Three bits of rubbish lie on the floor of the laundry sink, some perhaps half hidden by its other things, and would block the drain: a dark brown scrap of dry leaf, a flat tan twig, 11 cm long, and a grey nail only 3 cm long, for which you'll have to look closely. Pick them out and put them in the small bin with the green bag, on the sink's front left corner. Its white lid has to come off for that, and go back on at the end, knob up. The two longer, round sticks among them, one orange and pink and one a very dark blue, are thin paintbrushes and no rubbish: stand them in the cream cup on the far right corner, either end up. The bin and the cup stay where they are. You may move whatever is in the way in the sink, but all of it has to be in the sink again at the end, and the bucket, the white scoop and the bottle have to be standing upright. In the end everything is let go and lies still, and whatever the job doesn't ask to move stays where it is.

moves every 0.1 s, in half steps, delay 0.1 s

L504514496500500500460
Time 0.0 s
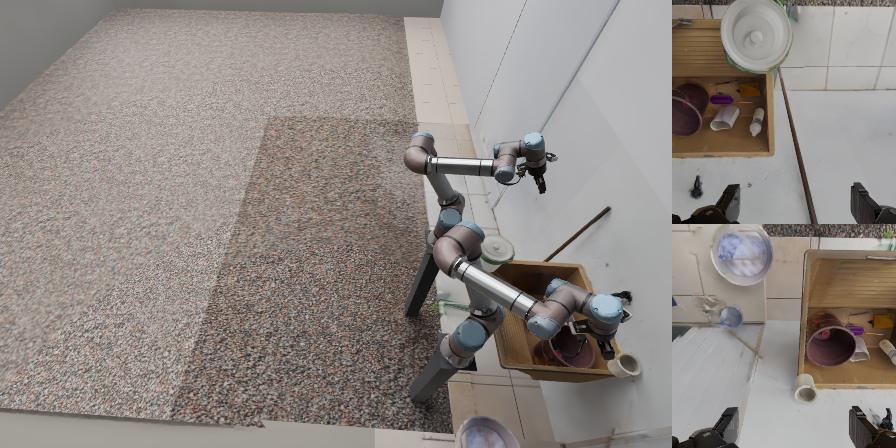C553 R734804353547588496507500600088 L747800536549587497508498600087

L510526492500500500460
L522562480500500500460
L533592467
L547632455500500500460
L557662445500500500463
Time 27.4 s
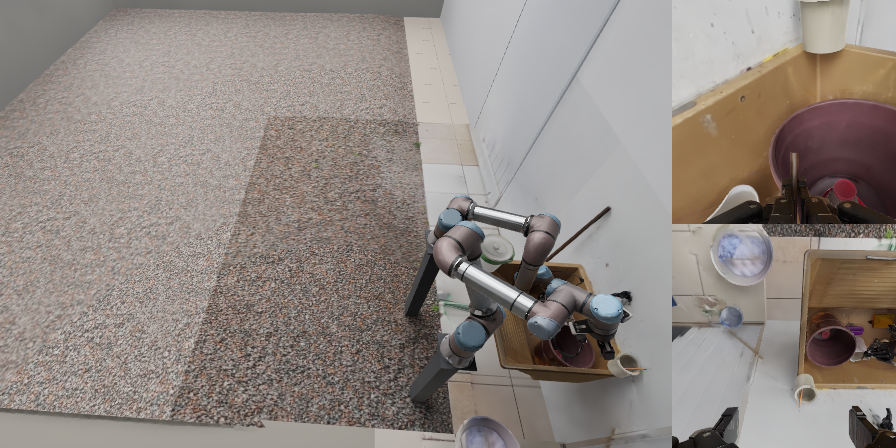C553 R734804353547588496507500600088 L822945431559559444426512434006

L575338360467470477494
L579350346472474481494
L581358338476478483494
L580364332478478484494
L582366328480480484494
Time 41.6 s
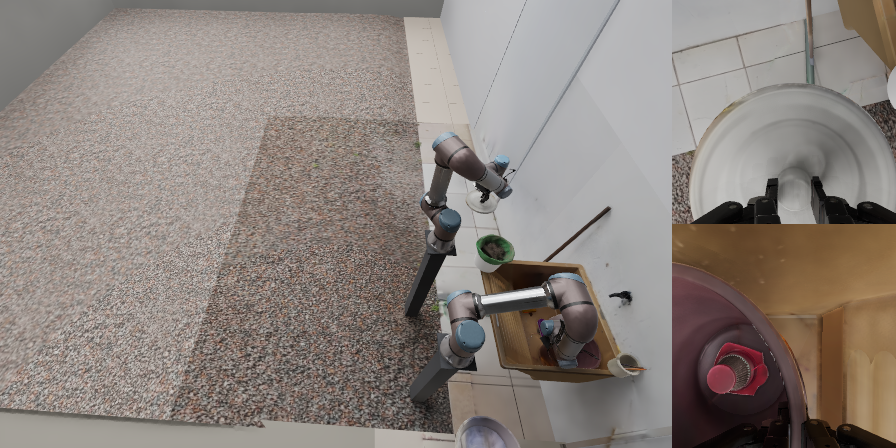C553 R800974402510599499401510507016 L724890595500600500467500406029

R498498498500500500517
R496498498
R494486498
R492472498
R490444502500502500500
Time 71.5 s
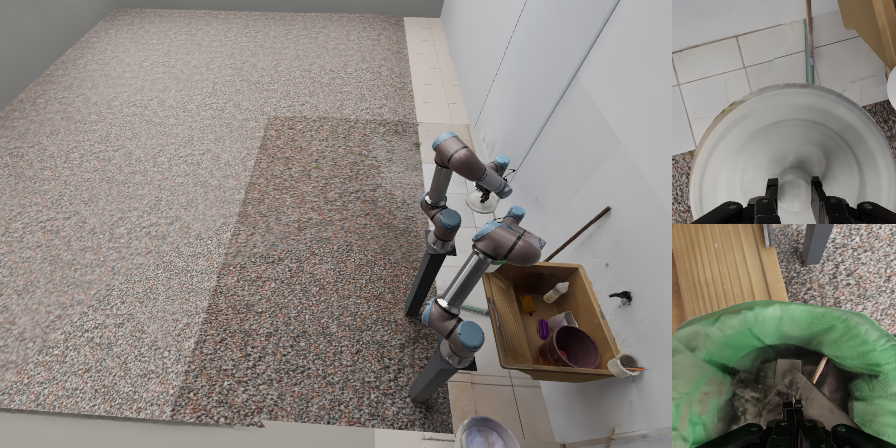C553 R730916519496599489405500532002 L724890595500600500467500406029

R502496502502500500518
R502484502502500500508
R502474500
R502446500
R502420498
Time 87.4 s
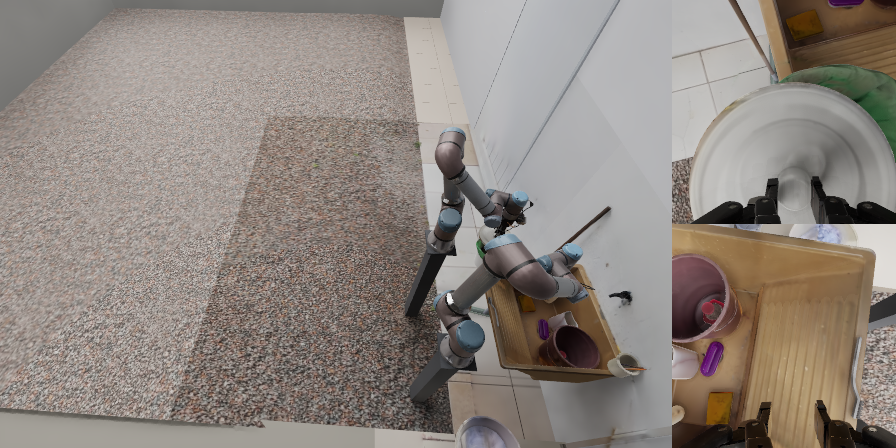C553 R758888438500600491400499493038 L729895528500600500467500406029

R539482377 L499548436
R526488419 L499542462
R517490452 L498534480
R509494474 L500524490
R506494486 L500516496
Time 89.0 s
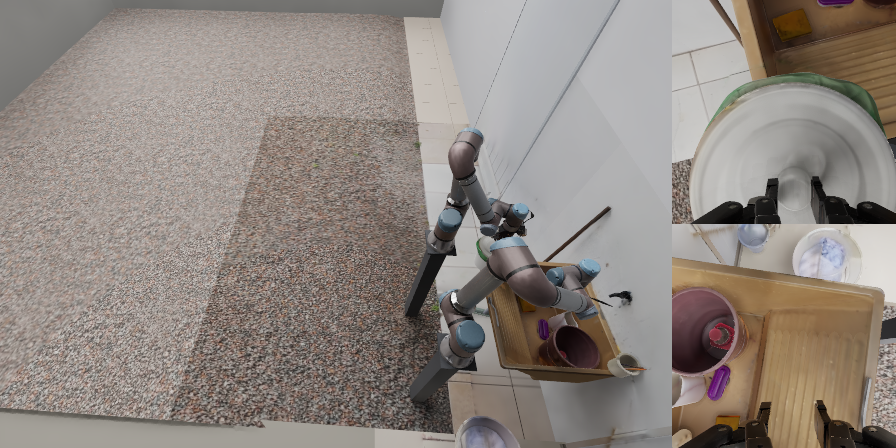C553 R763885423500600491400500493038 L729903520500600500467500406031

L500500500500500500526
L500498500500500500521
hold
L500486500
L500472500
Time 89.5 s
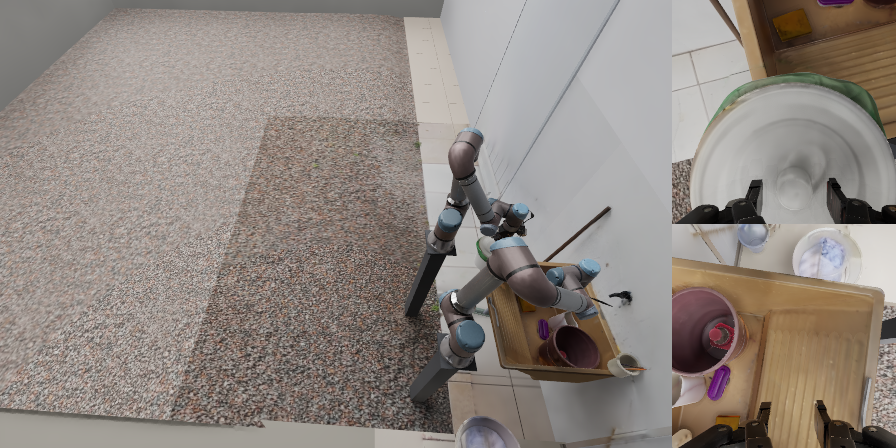C553 R763885423500600491400500493038 L729903520500600500467500406055

L500442506
L502416512
L503386534
L505362552
L505356570
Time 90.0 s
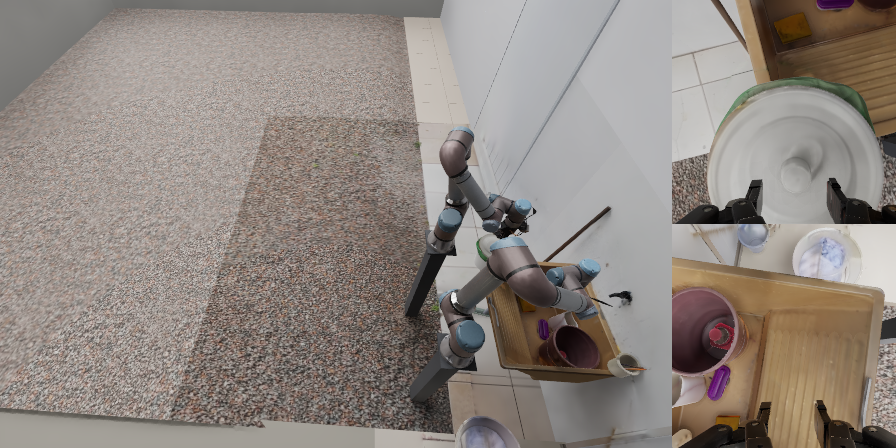C553 R763885423500600491400500493038 L729892522500600500467500406055

L506354584
L504378576
L503402566
L501434546
L501460528
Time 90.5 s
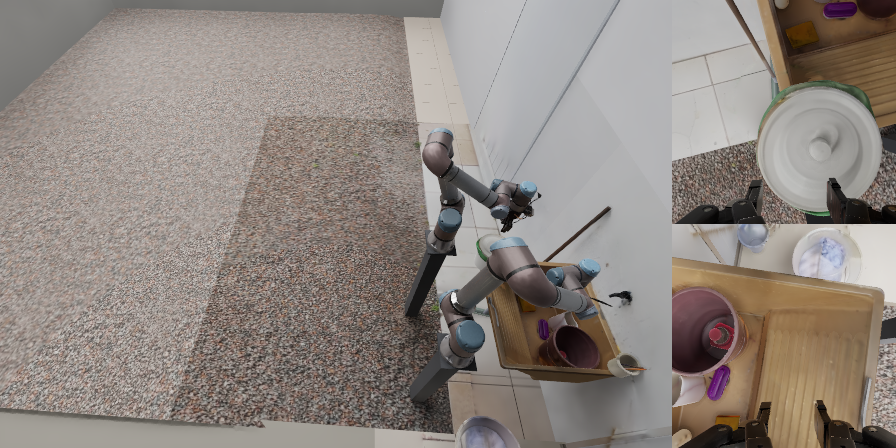C553 R763886423500600491400500493038 L730873533500600500467500406055

L500478516
L500488508
L500494504
hold
hold
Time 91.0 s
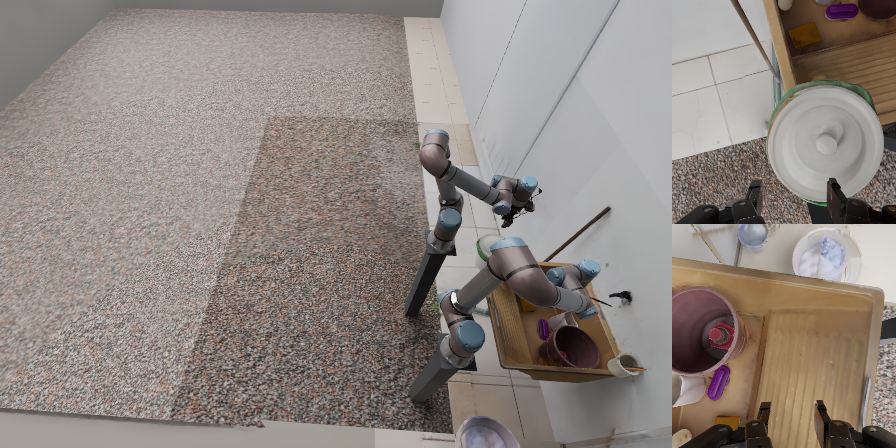C553 R763886423500600491400500493038 L730870535500600500467500406055

hold
hold
hold
hold
hold
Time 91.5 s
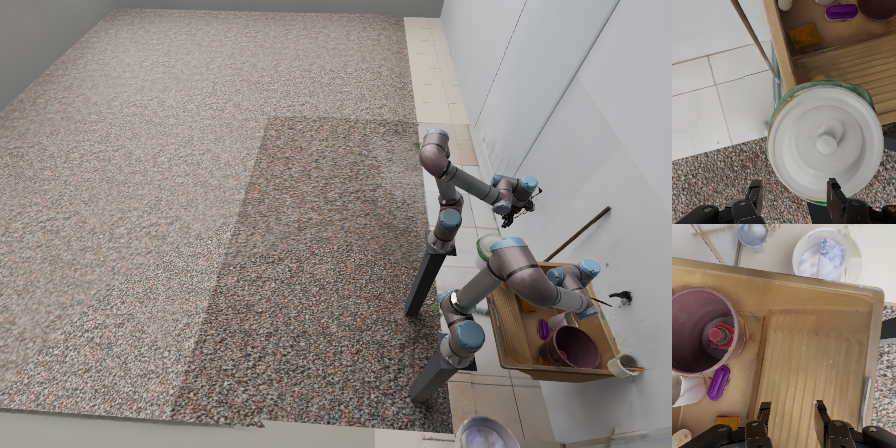C553 R763886423500600491400500493038 L730870535500600500467500406055

hold
hold
hold
hold
hold
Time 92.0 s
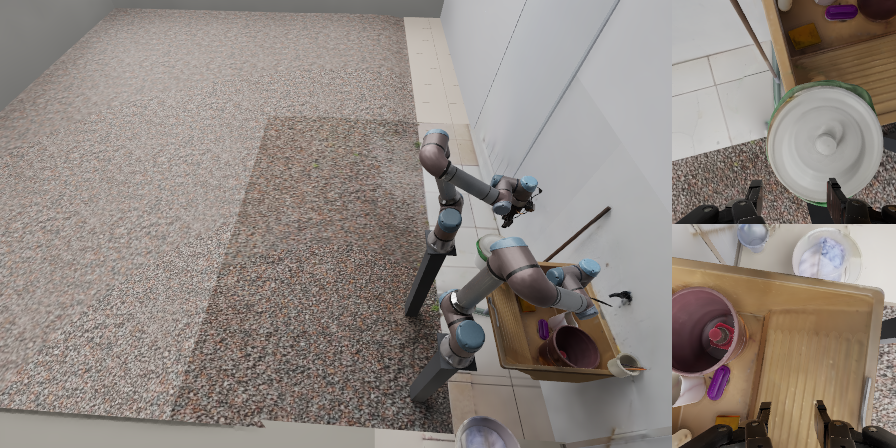C553 R763886423500600491400500493038 L730870535500600500467500406055

hold
hold
hold
hold
hold
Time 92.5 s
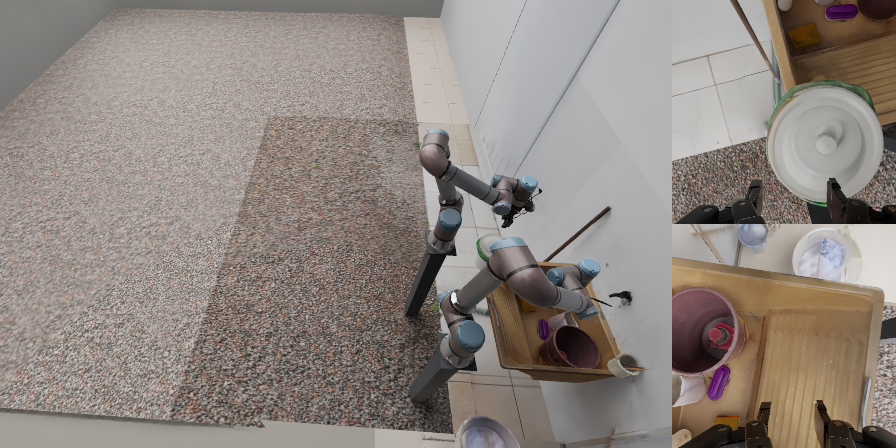C553 R763886423500600491400500493038 L730871535500600500467500406055

done
